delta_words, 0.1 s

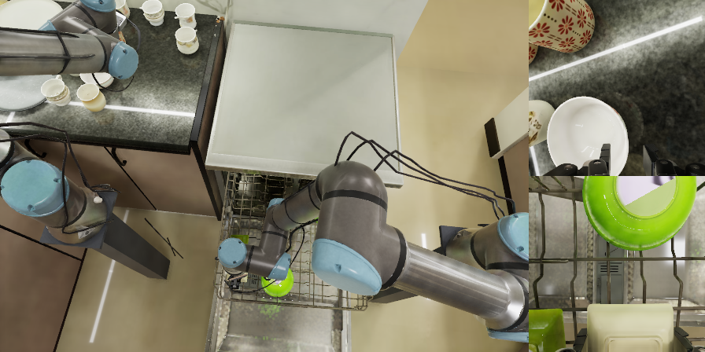R -66 1235 197, 1 100 0, -7 0 -100, 70. L -460 860 739, -29 95 11, 89 31 -34, 33. Camera 940, 2 91 41, 100 -2 0

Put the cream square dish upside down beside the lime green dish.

R left 1 down 16 near 1 tipaway 0 close 40 L left 7 down 28 away 3 tipaway 0 close 1
